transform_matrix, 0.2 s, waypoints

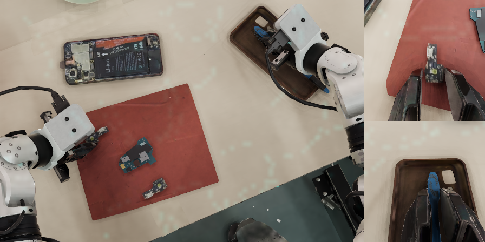R 397 -230 19, 76 34 -56, 39 -92 -2, 12. L 345 106 13, 10 -64 -76, -99 -16 0, 21. Camera 86 49 933, 24 -10 -97, -37 -93 0
right matrix: 0.521 0.392 0.758 0.397 0.203 -0.920 0.337 -0.230 0.829 -0.022 -0.559 0.019; gripper: 0.012
left matrix: 0.117 -0.988 0.102 0.345 -0.754 -0.155 -0.638 0.106 0.646 -0.003 -0.763 0.013; gripper: 0.021

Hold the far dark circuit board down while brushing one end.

right matrix: 0.522 0.387 0.760 0.397 0.201 -0.922 0.332 -0.230 0.829 -0.020 -0.559 0.033; gripper: 0.000
left matrix: 0.116 -0.988 0.099 0.345 -0.754 -0.153 -0.639 0.107 0.647 -0.001 -0.763 0.013; gripper: 0.007
